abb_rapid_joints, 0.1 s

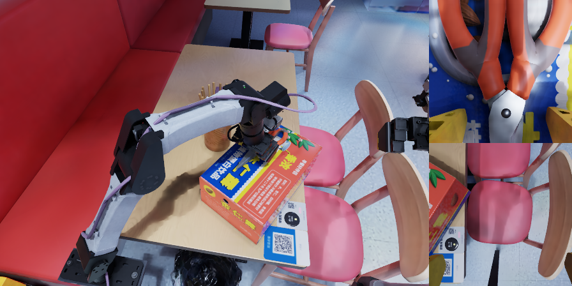R joints -12 77 97 -83 -5 -12, 275 -353 319, 47 0 -88, 2 -100 1, 94. L joints -46 127 122 -67 -4 -14, 355 -45 152, 27 -17 -95, -52 -85 0, 65. Camera -122 -4 725, 64 11 -76, 16 -99 0
T_ROB_R: MoveAbsJ [-12.1,76.7,97.3,-82.8,-5.4,-12.0], vmax, fine, tool0;
T_ROB_R: g_MoveTo 94.4;
T_ROB_L: MoveAbsJ [-46.4,127.3,121.7,-66.7,-4.5,-14.1], vmax, fine, tool0;
T_ROB_L: g_MoveTo 65.4;

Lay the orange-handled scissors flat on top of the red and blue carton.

T_ROB_L: MoveAbsJ [-46.5,127.8,122.3,-68.0,-4.2,-13.8], vmax, fine, tool0;
T_ROB_L: g_MoveTo 66.2;
